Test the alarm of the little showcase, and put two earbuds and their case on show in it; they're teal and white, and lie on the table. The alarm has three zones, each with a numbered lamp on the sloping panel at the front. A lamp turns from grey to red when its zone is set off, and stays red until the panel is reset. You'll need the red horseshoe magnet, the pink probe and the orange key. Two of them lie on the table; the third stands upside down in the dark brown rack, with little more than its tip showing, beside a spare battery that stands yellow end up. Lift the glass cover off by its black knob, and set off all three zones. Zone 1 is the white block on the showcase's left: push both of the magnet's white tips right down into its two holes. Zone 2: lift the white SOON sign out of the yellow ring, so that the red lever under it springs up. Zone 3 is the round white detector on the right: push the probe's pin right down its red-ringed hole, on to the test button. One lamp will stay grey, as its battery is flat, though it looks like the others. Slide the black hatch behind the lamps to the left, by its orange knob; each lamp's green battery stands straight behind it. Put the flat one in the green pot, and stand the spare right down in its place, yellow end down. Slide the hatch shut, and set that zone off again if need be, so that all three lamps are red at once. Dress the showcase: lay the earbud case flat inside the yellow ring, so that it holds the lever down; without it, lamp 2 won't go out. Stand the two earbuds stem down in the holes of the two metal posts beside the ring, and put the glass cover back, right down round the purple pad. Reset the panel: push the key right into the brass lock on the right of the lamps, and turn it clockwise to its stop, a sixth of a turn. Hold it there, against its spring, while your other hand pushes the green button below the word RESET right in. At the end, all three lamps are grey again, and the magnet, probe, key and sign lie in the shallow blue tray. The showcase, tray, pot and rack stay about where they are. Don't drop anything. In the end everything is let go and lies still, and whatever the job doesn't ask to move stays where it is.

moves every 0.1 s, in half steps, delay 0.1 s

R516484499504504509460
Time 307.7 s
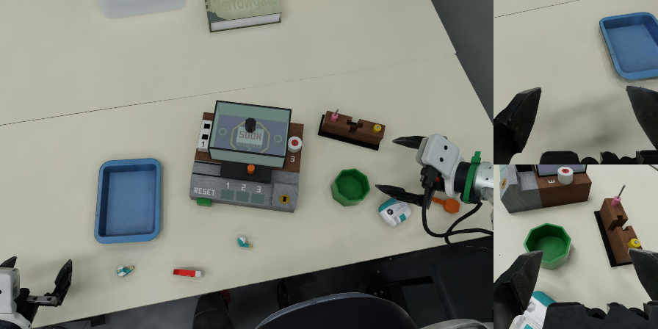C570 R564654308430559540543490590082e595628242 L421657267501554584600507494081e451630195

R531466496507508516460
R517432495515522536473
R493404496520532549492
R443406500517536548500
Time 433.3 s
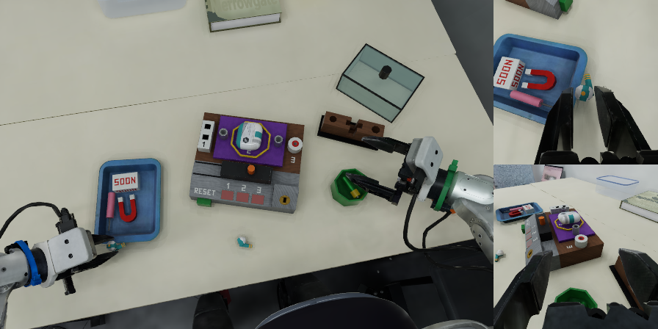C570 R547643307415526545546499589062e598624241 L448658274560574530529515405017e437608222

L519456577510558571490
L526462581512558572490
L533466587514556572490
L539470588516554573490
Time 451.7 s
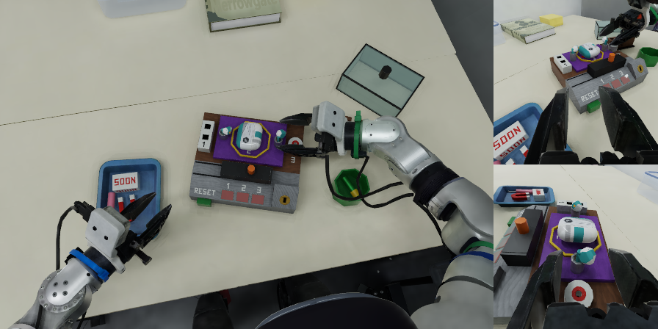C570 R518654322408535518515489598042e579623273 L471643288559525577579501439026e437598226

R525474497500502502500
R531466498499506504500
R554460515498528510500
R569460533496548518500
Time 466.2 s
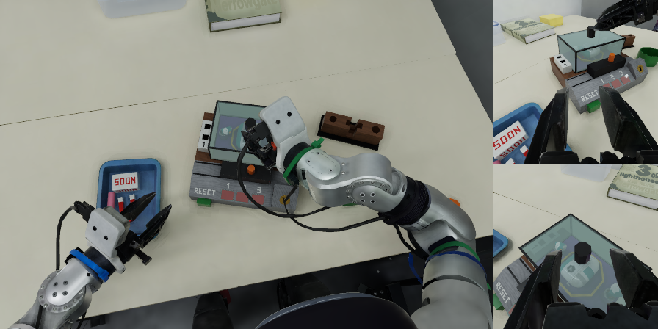C570 R508641321448550569580500561044e573628273 L471643288559525577579501439026e437598226

R604492444484478489500
R610496441484474490500
R613502448486476491500
R605498456489478492500
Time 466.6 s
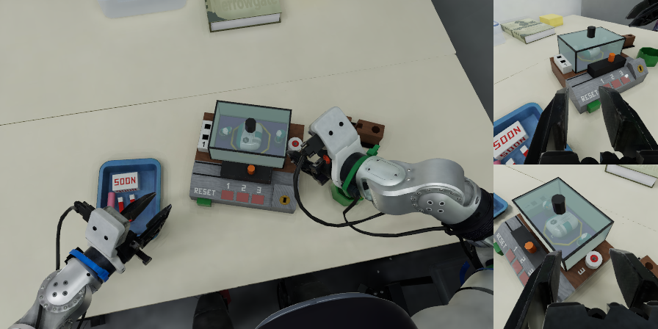C570 R527643311445561557573501569044e589620264 L471643288559525577579501439026e437598226

R602496470494480491500
R603494478498480491500
R606496483500480490500
R614498491503482486500
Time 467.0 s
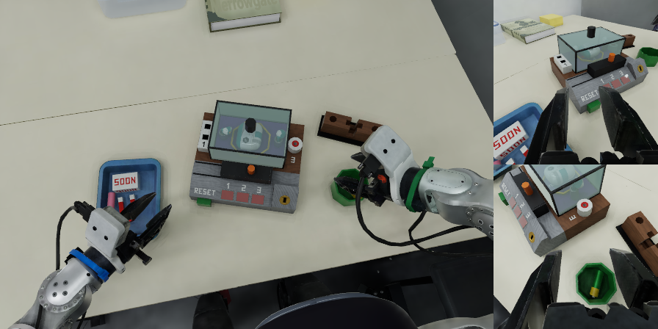C570 R546647302442570543563505577044e599611249 L471643288559525577579501439026e437598226

R622504491502482482500
R633512489498482479500
R642524485497480477500
R649532482495478474500
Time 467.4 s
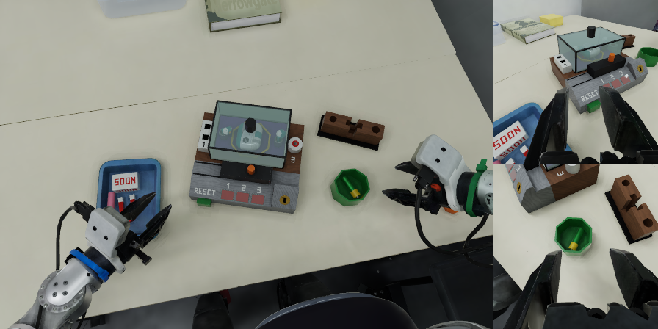C570 R566649298444576534555503584044e601609239 L471643288559525577579501439026e437598226

R650542478494480472500
R648550474490480469500
R634558473488482471500
R621560476488484471500
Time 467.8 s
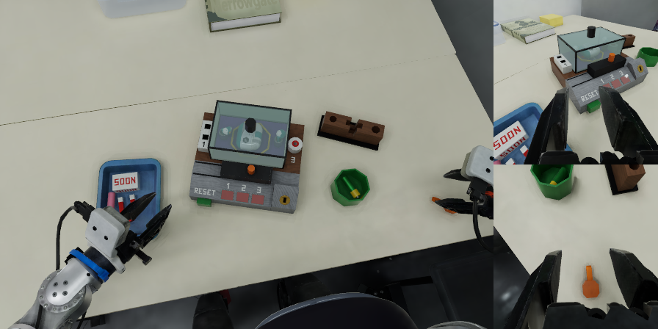C570 R589655296451583526544498590044e601609239 L471643288559525577579501439026e437598226

R590552478488490477500
R566542477488494481500
R537528477490498488500
R522516484493500493500
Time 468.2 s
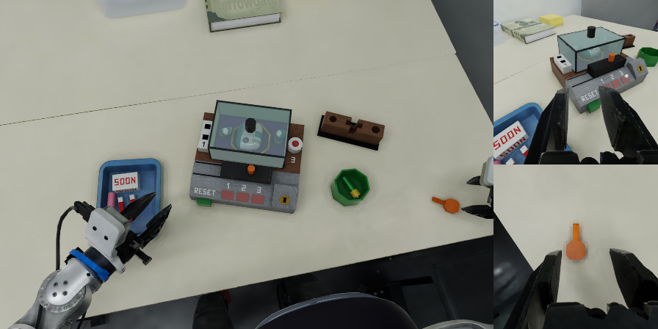C570 R602662295459589520537496593044e600613244 L471643288559525577579501439026e437598226

R513506488495502497500
R510504490
R510502492
R509502494
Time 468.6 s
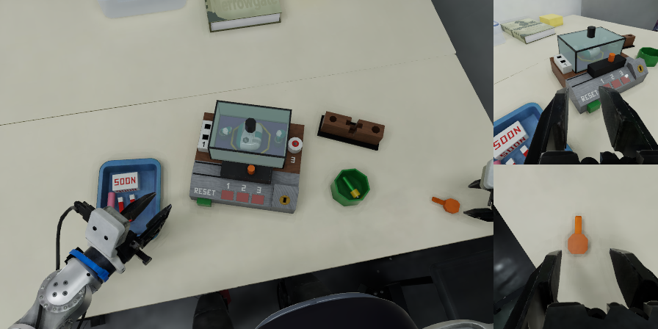C570 R602664294460590518536497593044e600613244 L471643288559525577579501439026e437598226

R509500496
R507500497
hold
hold
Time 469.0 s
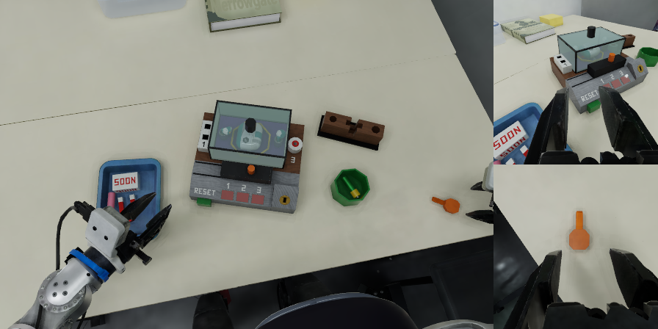C570 R604664293461590517537498593044e600613244 L471643288559525577579501439026e437598226

hold
R494512499
R490526500
R484538499500502498500
R482542498
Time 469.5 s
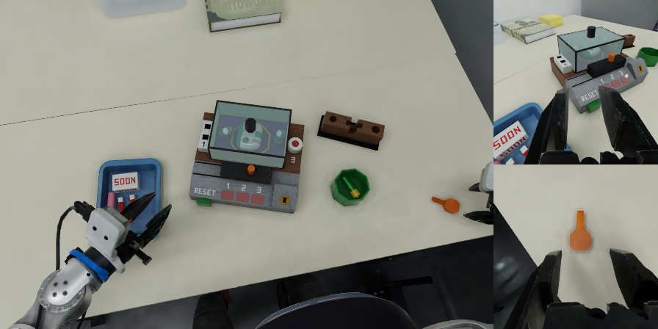C570 R603666293461590517537498593044e600614244 L471643288559525577579501439026e437598226

R485534501
R487530501
R492522500
R496516499
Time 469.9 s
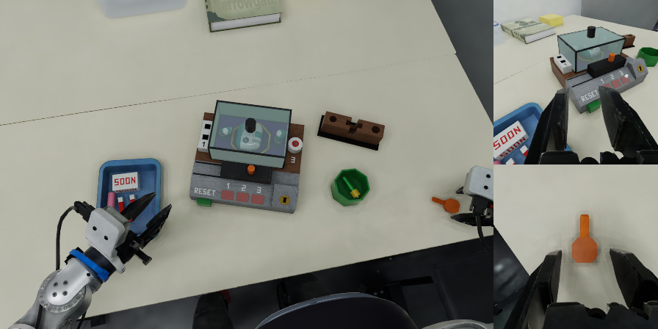C570 R600671293462591517537498593044e600616244 L471643288559525577579501439026e437598226

R498510500
R498506502
R498504500
hold
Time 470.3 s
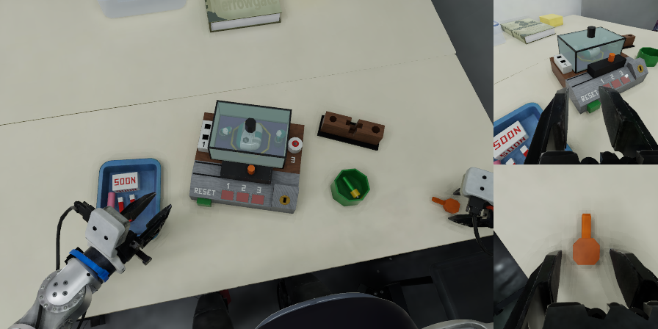C570 R600673293462591517537498593044e599617244 L471643288559525577579501439026e437598226

hold
hold
hold
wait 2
R500500500500500500460 L500500500500500500495
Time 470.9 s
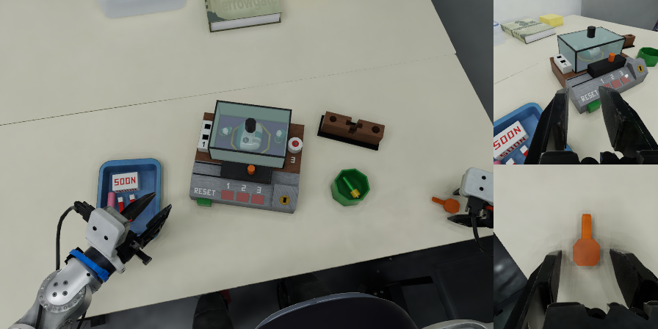C570 R600673293462591517538498593044e599617244 L471643288559525577579501439026e437598226

R500500500500500500460 L500500500500502500495
R500500500500500500470
R500500500500500500476
R500500500500500500476
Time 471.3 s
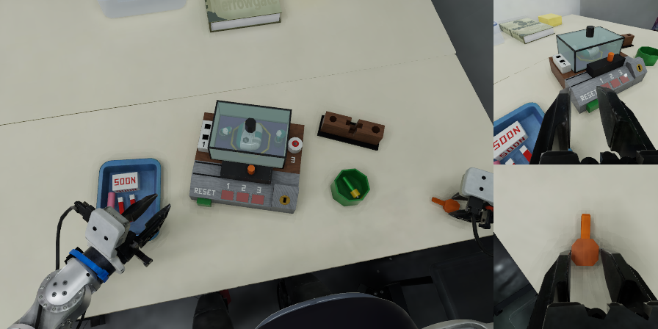C570 R600673293462591517538498593025e599617244 L471643288559525576579501439021e437598226

R500500500500500500476
R500490500 L508494510496498501500
R498478500 L519490518493498507500
R487454503507492506490 L541482529483500513500
R473432513514484511490 L554478536476500517500
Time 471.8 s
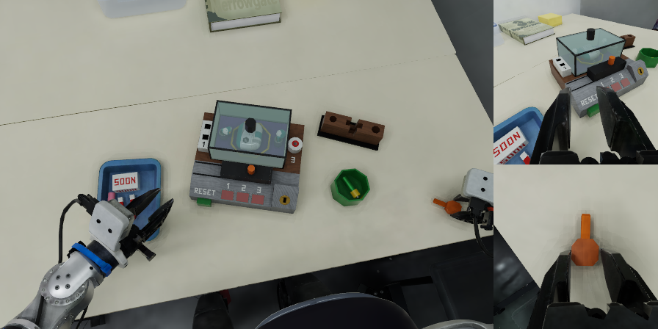C570 R600671293462591517538499593025e600616243 L473641290559528576579501439021e437596226

R440408522529464518490 L570476539466502517500
R414392531542450523490 L576478538458502516500
R388392536554440524490 L591478535450506512500
R380398538561440523490 L597474534447506509500
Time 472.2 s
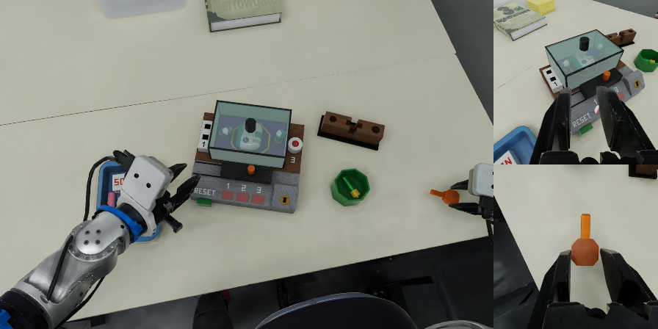C570 R591658295450584522520486597025e601611241 L485635298557546568577499437021e439590232

R372410535566440518490 L575480524456504505500
R371420532568440516490 L543484517469498502500e517514548
R369432530569440510490 L528482514480498498500
R370442526568440506490 L534470515486504497500
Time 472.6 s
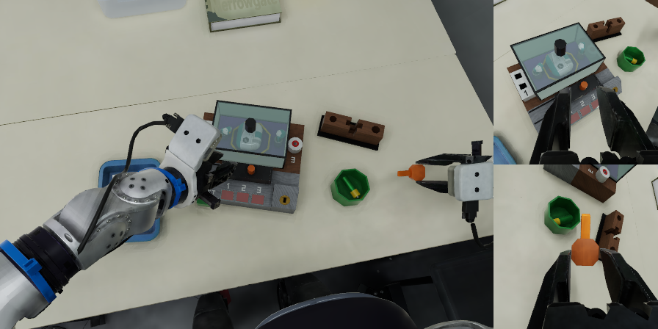C570 R570643302433568531490451586025e601613242 L497634301556565552576484437021e445588245

R371458520564442499490 L549452520488508498500
R372468518562442495490 L553452521482510496500
R382482516557446491490 L568454516469514492500
R391494514551450488490 L569460514461514490500e592498578
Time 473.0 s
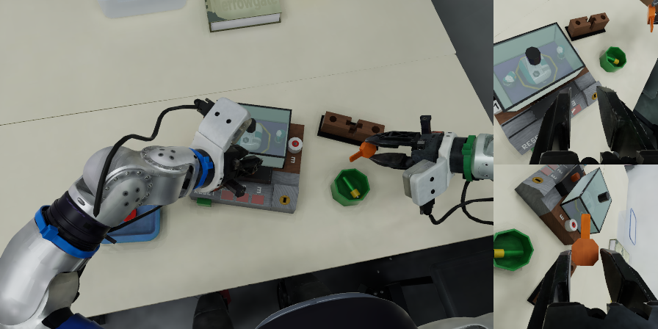C570 R547634307422555531466422552025e597617251 L508632303561570538571474434021e450601256

R421504508537464489490 L573478501456518487500
R448508506525476489490 L562492497458518487500
R475506501511488494490 L542502494469514490500
R488500500507494497490 L526508493481508494500
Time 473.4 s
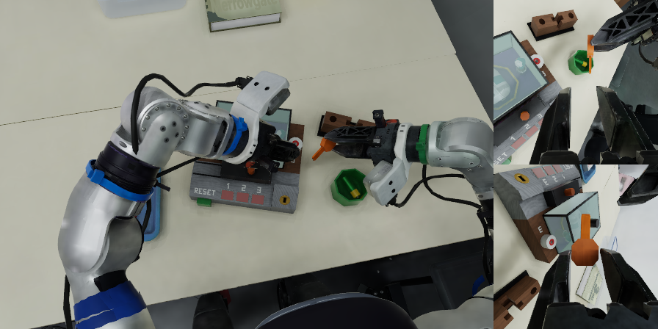C570 R534634309419553526453416526025e592621260 L521628303570571512560452436021e465600267

R494496499 L509502496493504496500
R494492499 L507496497
R494492499
R494492499 L502496500
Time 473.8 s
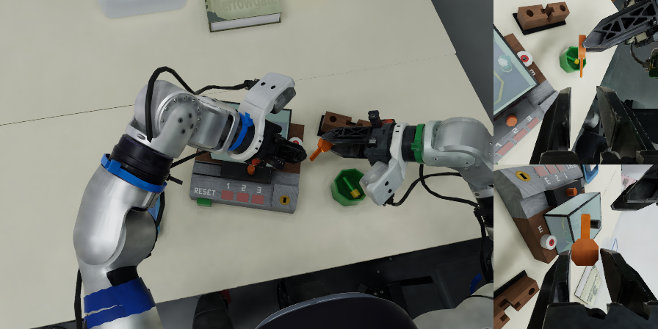C570 R534634309420554526451416524025e592621261 L523629302572569506557446438021e468600268

R494492499 L502494500
R496494499 L502494500
R496496499 L502494500
L502496500
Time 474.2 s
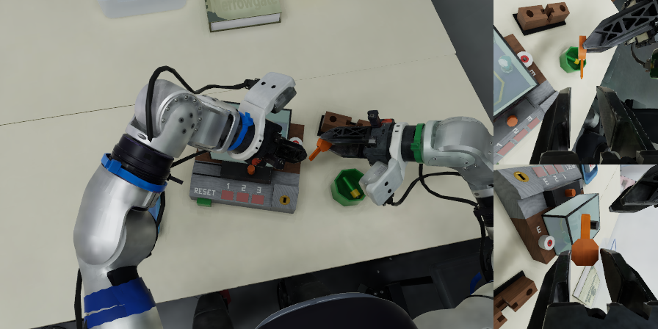C570 R533634309420553526452416523025e592621261 L523629302572569506557446438021e468599268

hold
hold
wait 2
L520520502500500502500
L542542507501502504500
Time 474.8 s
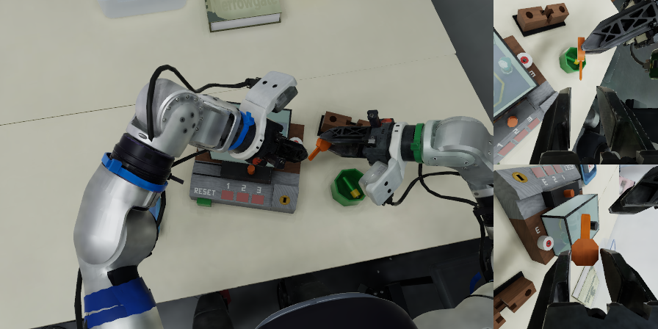C570 R533633309419553526452415523025e591621261 L524629302571570506557447437021e469599268

L541542509
L524534511
L509520508
L507516504
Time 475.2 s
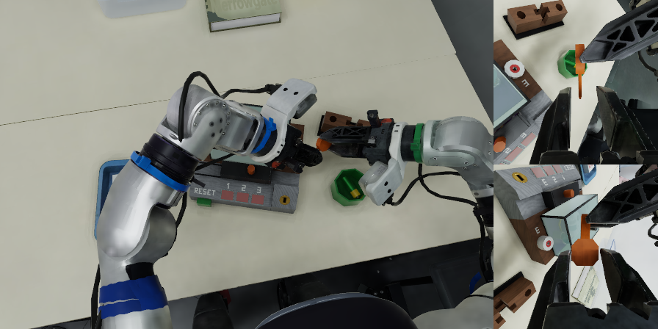C570 R533633309419553526452415523025e591621261 L530634303570571505557448436021e473602270

L502510502
L500506502
L498506502
L498506502
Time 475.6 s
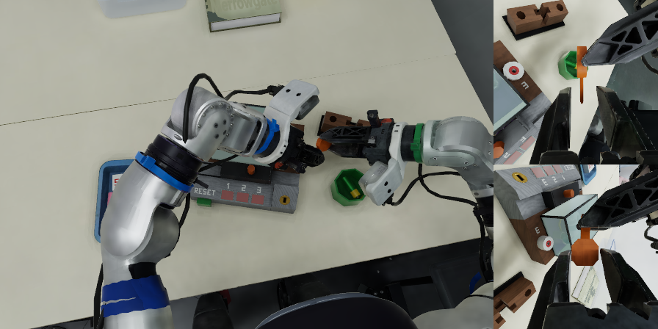C570 R533633309419553526452415523025e591621261 L531635303570571506557449436021e474602270

hold
hold
L500502500500500500478
L500500500500500500478
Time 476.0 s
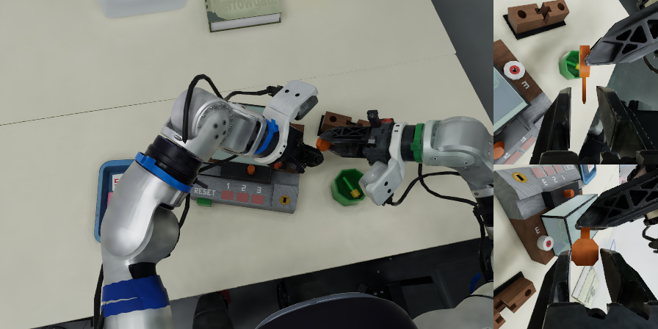C570 R533633309419553526452415523025e591621261 L530636303570571506557448436015e474603270

L500500500500500500491
hold
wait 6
R502500500500500500514
R502498498500500500514
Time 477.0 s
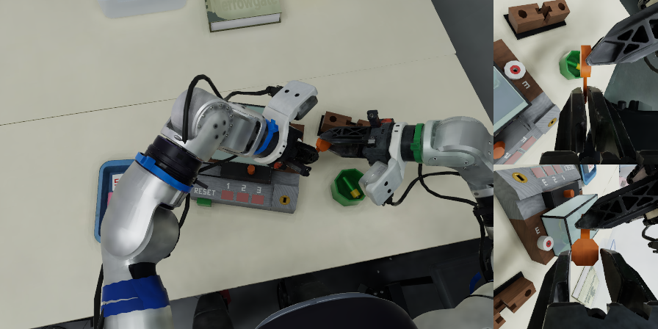C570 R533633309419553526452415523026e591621261 L530636304570571506557448436002e474603270

R502498500500500500512
R504498501
R511494498
R519490496
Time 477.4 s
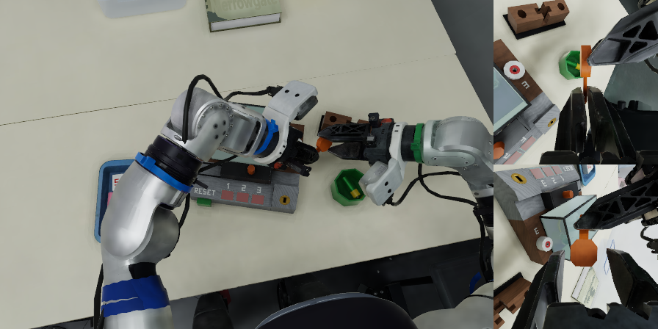C570 R533633309419553526452415523038e592621261 L530636303570571506557448436002e474603270

R526486493492504500500
R528484492484506501500
R524484493457510511500 L500500500505504495498
R519488496435512519500 L500498500512508490498
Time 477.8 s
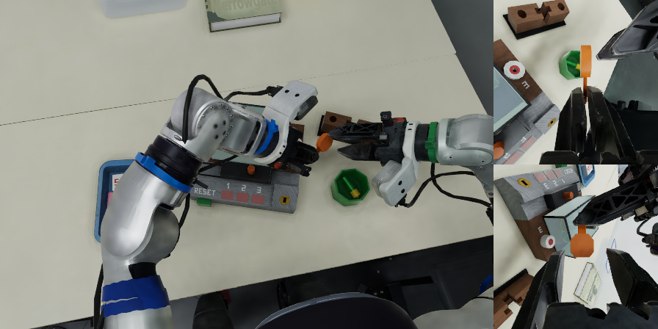C570 R537630308419554524453416529038e593618260 L531636303571570506557448436002e473603270

R513494497416512530500 L500498500532518476498
R511498496409512536500 L498496502546524465498
R511500496404512541500 L502492502558528459498
R509500496401510543500 L508484500560528457498
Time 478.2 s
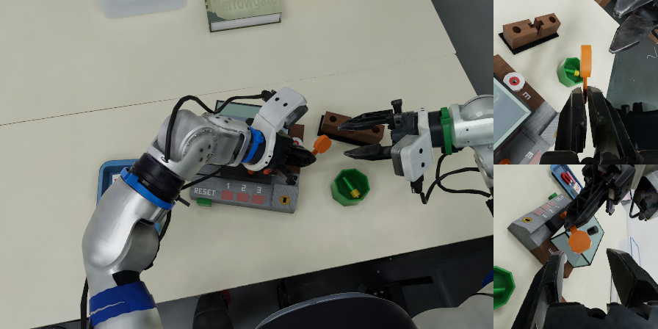C570 R539629307411546506470432567038e592617262 L529637303581557509543451424002e466610267

R509498496401506543500 L508482502562526456498
R507498495403504543500 L504482501562524456498e483566466
R507500497410502541500 L502482502559518461498
R505500497417502538500 L502480502556514465498
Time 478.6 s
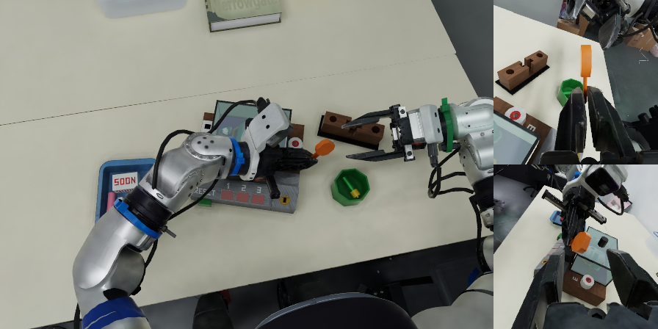C570 R540629307402519490485475596038e589620265 L530637302595530511520470407002e460620261

R502500498439500526500 L501480504542508474498
R503500496459500518500 L500486502530506482498
R503504496480498508500 L500492502516502491498
R500502498491498502500 L500494500509502496498
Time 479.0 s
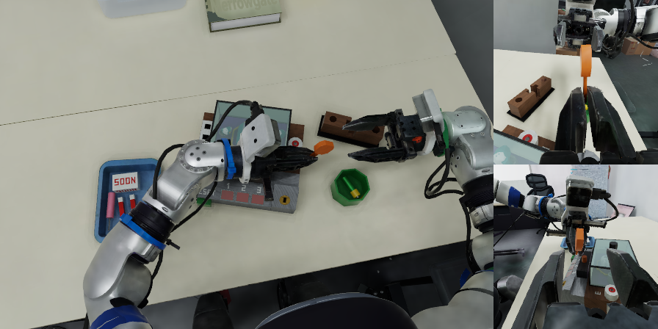C570 R540628307401499488488505599038e588623265 L530635303598513511513488402002e461626258

R500504498
hold
hold
hold
